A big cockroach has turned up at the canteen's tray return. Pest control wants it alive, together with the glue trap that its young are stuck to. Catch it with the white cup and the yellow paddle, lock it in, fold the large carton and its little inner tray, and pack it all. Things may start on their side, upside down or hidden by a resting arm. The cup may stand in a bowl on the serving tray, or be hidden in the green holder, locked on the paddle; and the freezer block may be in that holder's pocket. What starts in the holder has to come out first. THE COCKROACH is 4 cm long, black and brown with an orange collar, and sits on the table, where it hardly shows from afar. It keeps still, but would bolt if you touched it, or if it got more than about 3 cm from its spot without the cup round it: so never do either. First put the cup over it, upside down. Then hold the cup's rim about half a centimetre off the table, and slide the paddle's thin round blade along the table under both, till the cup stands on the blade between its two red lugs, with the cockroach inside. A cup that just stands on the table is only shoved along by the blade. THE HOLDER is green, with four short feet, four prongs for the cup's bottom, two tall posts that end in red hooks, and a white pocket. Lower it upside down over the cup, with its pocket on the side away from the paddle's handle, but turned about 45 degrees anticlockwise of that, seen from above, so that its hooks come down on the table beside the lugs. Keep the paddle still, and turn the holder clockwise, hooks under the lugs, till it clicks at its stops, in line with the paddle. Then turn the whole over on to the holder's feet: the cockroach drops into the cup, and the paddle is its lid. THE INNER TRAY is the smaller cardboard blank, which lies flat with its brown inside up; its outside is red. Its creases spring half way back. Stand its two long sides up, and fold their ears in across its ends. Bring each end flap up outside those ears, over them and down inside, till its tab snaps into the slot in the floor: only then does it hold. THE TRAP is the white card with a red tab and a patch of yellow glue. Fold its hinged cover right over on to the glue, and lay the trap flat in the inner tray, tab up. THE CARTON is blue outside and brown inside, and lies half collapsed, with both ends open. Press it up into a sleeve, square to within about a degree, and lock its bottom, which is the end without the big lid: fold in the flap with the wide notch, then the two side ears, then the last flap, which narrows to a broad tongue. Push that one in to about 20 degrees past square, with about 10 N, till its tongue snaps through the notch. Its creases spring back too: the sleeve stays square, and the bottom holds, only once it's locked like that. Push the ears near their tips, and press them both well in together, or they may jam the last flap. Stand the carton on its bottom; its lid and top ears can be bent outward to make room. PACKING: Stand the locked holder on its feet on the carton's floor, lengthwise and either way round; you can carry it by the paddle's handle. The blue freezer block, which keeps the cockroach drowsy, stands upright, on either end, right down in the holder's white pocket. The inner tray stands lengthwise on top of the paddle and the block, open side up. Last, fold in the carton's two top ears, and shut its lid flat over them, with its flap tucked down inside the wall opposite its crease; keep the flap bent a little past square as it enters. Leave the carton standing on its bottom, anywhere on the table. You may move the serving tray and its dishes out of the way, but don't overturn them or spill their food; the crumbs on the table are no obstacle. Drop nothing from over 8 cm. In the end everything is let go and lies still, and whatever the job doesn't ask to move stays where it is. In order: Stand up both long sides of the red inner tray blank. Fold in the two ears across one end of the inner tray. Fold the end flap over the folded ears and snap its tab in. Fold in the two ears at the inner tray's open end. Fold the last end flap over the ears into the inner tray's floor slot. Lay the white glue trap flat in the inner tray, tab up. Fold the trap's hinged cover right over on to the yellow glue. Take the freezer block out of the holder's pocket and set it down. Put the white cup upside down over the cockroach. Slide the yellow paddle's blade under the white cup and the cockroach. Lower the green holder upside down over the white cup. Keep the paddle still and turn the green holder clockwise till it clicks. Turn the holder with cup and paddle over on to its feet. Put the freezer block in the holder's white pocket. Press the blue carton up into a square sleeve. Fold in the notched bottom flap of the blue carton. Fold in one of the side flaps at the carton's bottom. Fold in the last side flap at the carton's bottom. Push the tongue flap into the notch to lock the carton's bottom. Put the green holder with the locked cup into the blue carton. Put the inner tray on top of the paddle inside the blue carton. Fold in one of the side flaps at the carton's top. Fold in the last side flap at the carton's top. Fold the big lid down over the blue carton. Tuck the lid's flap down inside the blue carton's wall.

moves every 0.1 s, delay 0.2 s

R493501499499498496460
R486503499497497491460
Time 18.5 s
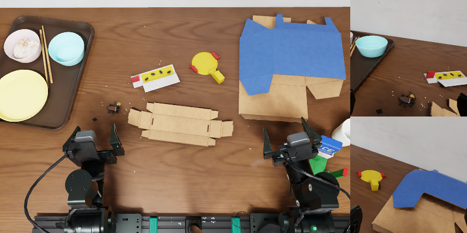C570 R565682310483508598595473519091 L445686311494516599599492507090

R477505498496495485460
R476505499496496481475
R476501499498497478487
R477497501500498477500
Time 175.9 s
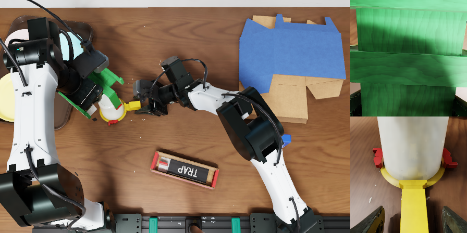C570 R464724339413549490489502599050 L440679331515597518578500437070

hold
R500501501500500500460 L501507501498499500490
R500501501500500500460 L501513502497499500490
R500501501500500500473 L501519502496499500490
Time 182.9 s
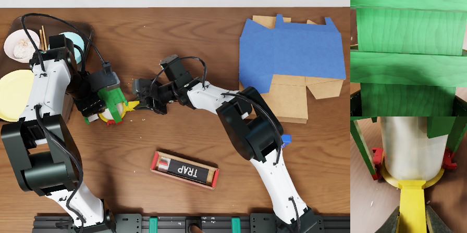C570 R463723339413548488488503599020 L438707335518598504545496411070

R496478502504499504490 L496501510503529501490
R497479502503499504490 L496501509502529500490
R497480502503499504490 L496502506501524500490
R497481501503499503490 L496504504501518500490
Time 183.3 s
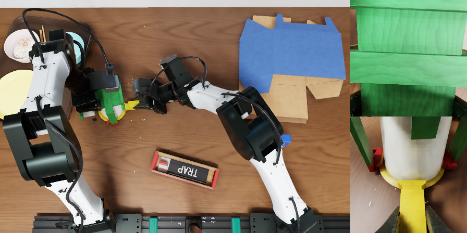C570 R463723339413548488488503599020 L438707337519598499518495402070

R497481500503498503490 L497503502501512500490
R497480500503498504490 L498503501501509500490
R497480500503498504490 L498503501501509500490
R497480500503498504490 L498503501501509500490
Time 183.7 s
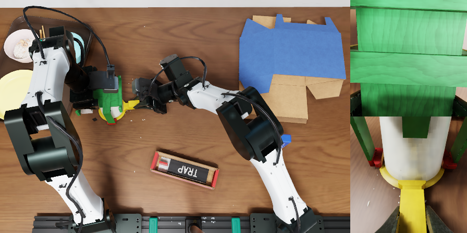C570 R463724340413549489489503599020 L437707338519598498510496401070

R497480500503498504490 L498503501501509500490
R497480500503498504490 L498503501501509500490
R497480500503498504490 L498503501501509500490
R497480500503498504490 L498503501501509500490
R497481499502498504490 L498502500501508500490
R497481499502497504490 L498502499501508500490
R497483498502497504490 L498503498500507500490
R497483498502497504490 L498503497500507501490
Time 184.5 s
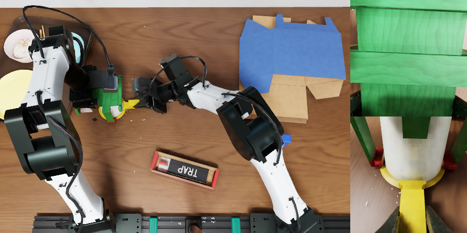C570 R463723340413549490490503599020 L437707339519598498508497400070

R497483498502497504490 L498503497500507501490
R497483498502497504490 L498503497500506501490
R497483498502497504490 L499503497500506501490
R497484497502497504490 L499503497500506501490
R497484498502497504490 L499503497499506501490
R501498499500499500529 L499494501502502500490
R505512499499502497529 L499485507506497499490
R510528500497505492522 L499482507506494498490
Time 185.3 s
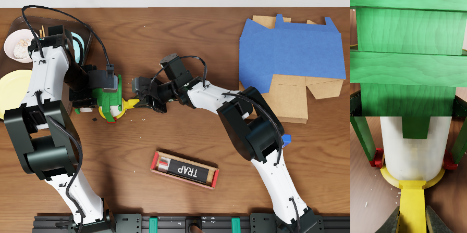C570 R463722340413548490489502599026 L437707339520598499506498400070

R517561503494510484500 L500479507506491497490
R519573502492511481500 L501480507506491497490
R519575502492511481500 L501480508506492497490
R518573501492511482500 L501480507506492497490
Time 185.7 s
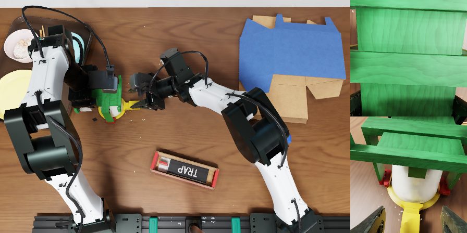C570 R462714340411543488486498599048 L437707339519598499504498400070

R518572500492510482500 L501480507506492497490
R527562503492510484500 L501480507506492497490
R537552507492510485500 L501480507506492497490
R549545506492510485500 L501480507506492497490
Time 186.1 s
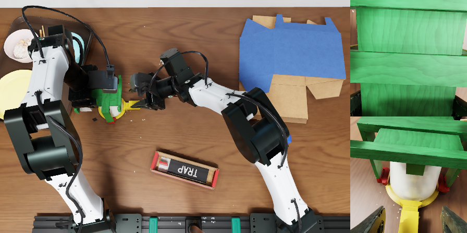C570 R462714340411544490487498599048 L437707339519598499505498400070

R557533507493510486500 L501480507506492497490
R563520505486514490500 L501471505505492497490
R566515501477518494500 L501463504505493498490
R571517495466523496500 L505453503505495498490
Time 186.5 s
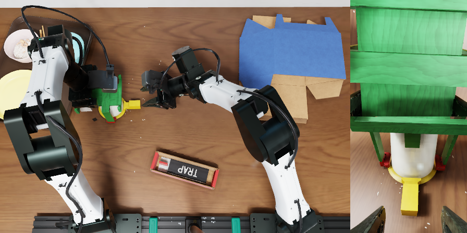C570 R473713342412547491491502600048 L437706340520598500506498400070

R572519493458526497500 L508449502505497497490
R570518491454527498500 L531462504507502490490
R568515491452527499500 L552476507510506484490
R567513491451527500500 L570485507511509478490
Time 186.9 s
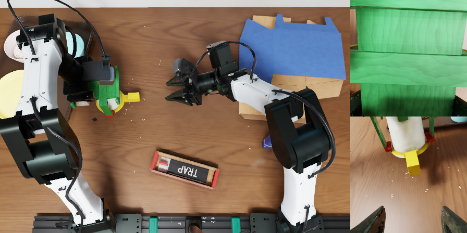C570 R493703342408539496506524597048 L438694340522598503510501400070

R567513491450527500500 L580489505510511475490
R566515490449527501500 L581488502509511473490
R565515490449526501500 L580486501509511473490
R565512493449526502500 L580484500508511472490
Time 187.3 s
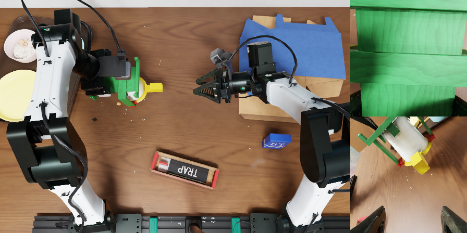C570 R513692341405530505522558578048 L456690345539591512500514401070

R564508496452525502500 L580483498507511472490
R563508496453525503500 L579487497505511472490
R562508499454525503500 L578490495503511472490
R560509500455525502500 L577490494502512473490
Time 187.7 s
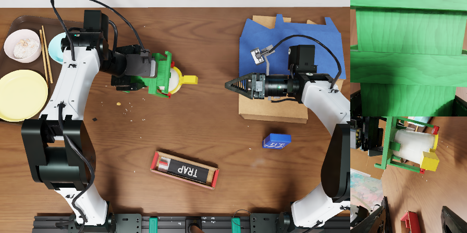C570 R534683338404525515529587539048 L479689350560578518491529405070

R559511499454524502500 L576491493501513473490
R555514498454524502500 L575495492500513474490
R553516498454523502500 L572501490497514475490
R552520497451523504500 L571502490496514477490
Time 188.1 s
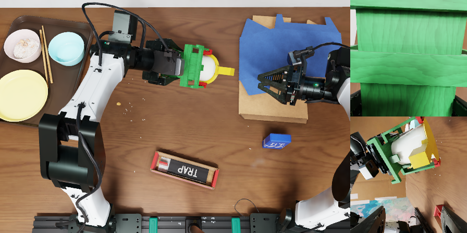C570 R553674336407524528524597495048 L503683354579557521487550414070

R553524497448523504500 L570498493497515477490
R554526496447523504500 L569502492496515479490
R554527495446522505500 L567508492494515481490
R540525499457516505500 L554520492491511488490
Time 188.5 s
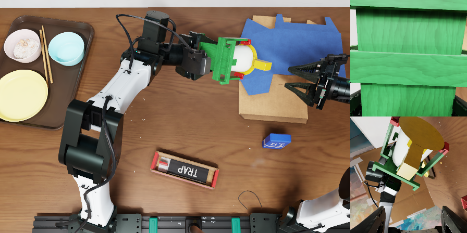C570 R570665335414527542505588453048 L529679358595529514490567427070

R526523505469510505500 L540528492490507495490
R515531504476505503500 L522520494492503498490
R513538503478503502500 L512509498495501499490
R512542501479502501500 L507500499497500499490
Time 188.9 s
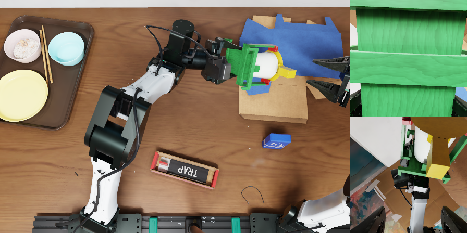C570 R577658336418530548493578438048 L543685356598520504489566426070

R512543501480502501500 L506499499
R511543501480502501500 L506500499
R512543501481501500500 L505500499
R511543500481501500500 L505500499
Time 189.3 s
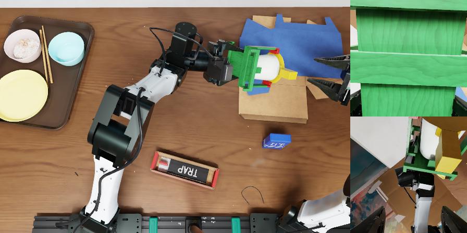C570 R578658336418530548492577437048 L544687356598520503490565425070

R511543501482501500500 L506500499
R511543501481501500500 L505500499
R511543501481501500500 L506500499
R511543501481501500500 L506500499
R511543501481501500500 L505500499
R511543501481501500500 L505500499
R511543501482501500500 L506500499
R511541501483501499500 L506500499
R508534499486500498500 L505500499
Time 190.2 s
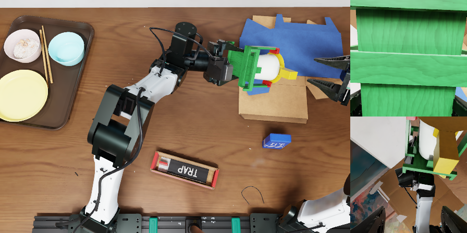C570 R578660336418531547489574433048 L544687356598520504490565425070

R506530498488500498500 L505500499
R506530499488500498500 L506500499
R506530499488500498500 L506500499
R506530499488500498500 L505500499
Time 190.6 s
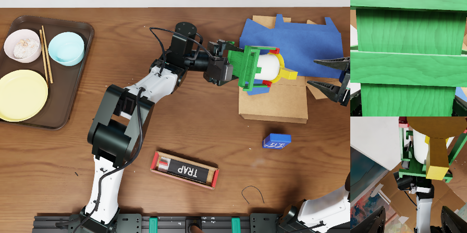C570 R579661336418532547489573432048 L544687356598520504490565425070

R506530499489500498500 L505500499
R506530498489499498500 L506500499
R506530498488499498500 L505500499
R506530499489499498500 L505500499
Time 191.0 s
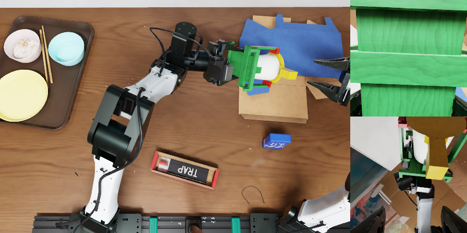C570 R579661336418532547489572432048 L544687356598520504490565425070

R507529500490499497500 L506500499
R507529500490499497500 L505500499
R507528500490499497500 L505500499
R508545500485497497500 L506500499
R509562500480495497500 L506500499
R507562502482494498500 L505500499
